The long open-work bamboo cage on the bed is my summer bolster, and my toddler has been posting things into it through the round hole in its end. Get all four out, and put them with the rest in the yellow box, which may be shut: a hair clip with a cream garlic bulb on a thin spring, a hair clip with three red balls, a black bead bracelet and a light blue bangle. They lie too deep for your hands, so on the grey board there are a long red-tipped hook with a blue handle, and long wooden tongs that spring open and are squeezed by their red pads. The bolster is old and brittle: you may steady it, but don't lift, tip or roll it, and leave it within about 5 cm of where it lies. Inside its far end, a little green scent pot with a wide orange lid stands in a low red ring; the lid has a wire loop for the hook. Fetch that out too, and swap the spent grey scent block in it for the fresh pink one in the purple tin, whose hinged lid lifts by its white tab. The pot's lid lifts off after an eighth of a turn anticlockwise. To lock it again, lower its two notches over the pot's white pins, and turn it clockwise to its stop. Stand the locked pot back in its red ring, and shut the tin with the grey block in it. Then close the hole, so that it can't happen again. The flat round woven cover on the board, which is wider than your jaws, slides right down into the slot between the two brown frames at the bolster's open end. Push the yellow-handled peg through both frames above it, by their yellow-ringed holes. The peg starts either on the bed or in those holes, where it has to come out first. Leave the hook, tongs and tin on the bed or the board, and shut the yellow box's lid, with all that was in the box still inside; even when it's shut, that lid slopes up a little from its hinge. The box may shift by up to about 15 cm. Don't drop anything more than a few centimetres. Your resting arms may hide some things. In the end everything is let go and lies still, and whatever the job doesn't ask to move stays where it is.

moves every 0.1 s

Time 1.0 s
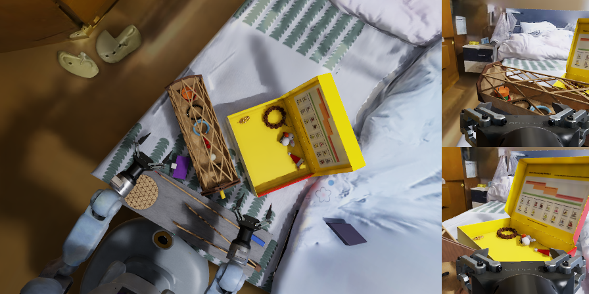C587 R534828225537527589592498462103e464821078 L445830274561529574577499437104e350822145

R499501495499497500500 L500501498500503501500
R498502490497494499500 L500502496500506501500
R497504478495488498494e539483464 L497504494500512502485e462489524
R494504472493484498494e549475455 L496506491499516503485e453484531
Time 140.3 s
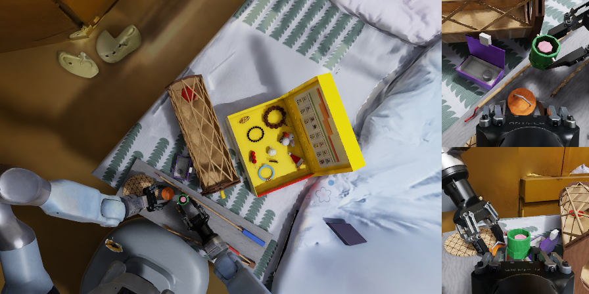C587 R461841221445533577581500558040e549747125 L443855222547587512522501403052e364715241

L500500500500500500460
L500500500500500500460
L499500501500500501460
L499500500500500501460
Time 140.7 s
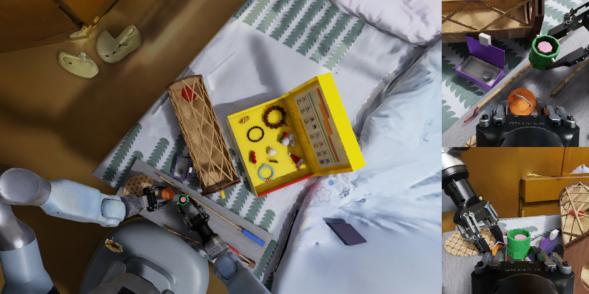C587 R461841221445533577581500558040e549747125 L443855222547588511522501403048e364715241

L499489500e489494497
L499478500e481486493
L502463501
L502456500
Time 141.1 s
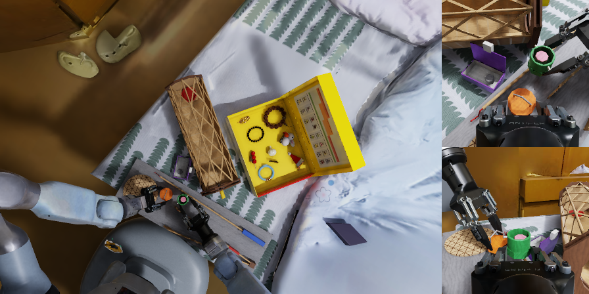C587 R461841221445533577581500558040e549747125 L443848222546588511522501403048e359710239

L502459501
L501466500e475482486
L501481500e483493492
L502492499
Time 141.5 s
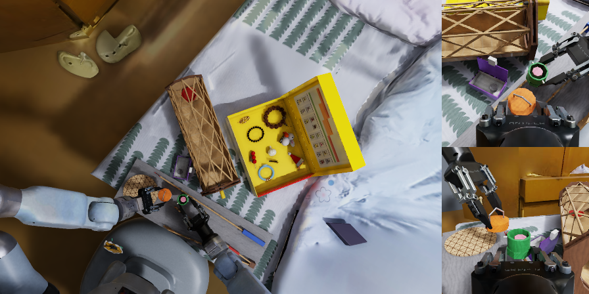C587 R461841221445533577581500558040e549747125 L443835222546588512522501403048e351703234

hold
hold
L504493499500499500490
L508486498500498500490
L521477495500496499490
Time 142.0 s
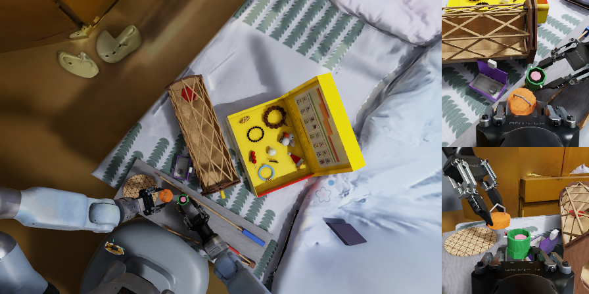C587 R461841221445533577581500558040e549747125 L446832221546588512525500403048e352701234

L530472493500494500490
L530483492501496500490
L523496495501498499490e521507508
L514506496500497500490e516512509
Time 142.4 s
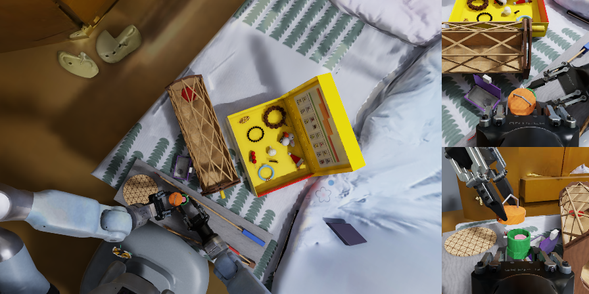C587 R461841221445533577581500558040e549747125 L455827219545588516531501405048e360700235

L512505497
L510503497500499500490
L508503499500498500490
L507503499
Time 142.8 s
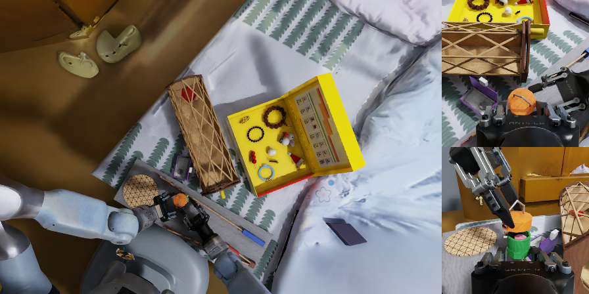C587 R461841221445533577581500558040e549747125 L459828218545588517534501406048e365702237

L505502499
L502504500
L501506501
L500506501
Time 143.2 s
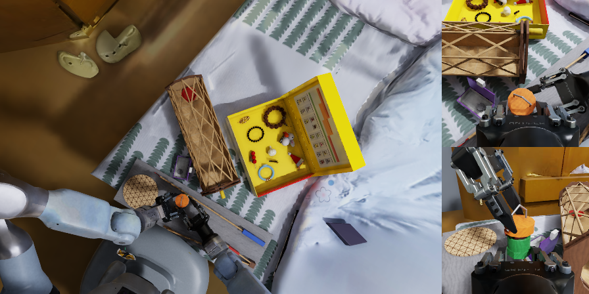C587 R461841221445533577581500558040e549747125 L460829217545588516534500406048e367703237

L499503501
L499502501
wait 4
L499502501499499500490
L499504501
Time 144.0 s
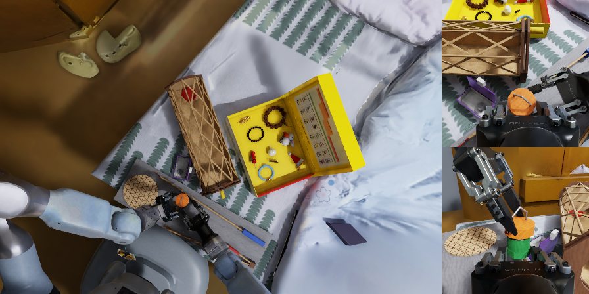C587 R461841221445533577581500558040e549747125 L460830218545588516534500406048e368704238

L499505501
L499506500499499501490
L499506500
L500506500
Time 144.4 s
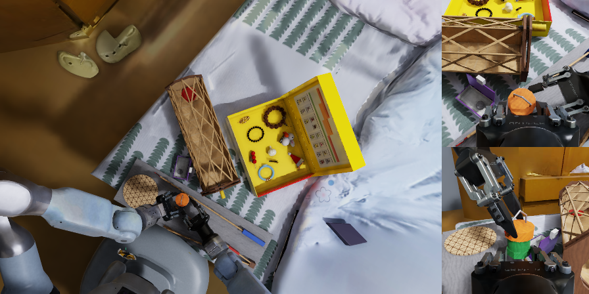C587 R461841221445533577581500558040e549747125 L460832218544588516535499406048e369705238

L499507500
L498508501
L499507501
L499507501
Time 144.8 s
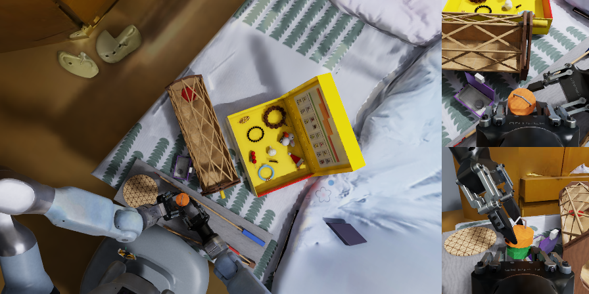C587 R461841221445533577581500558040e549747125 L460835218544588516535499406048e370707239

L499505501
L498503501
L500500500
hold
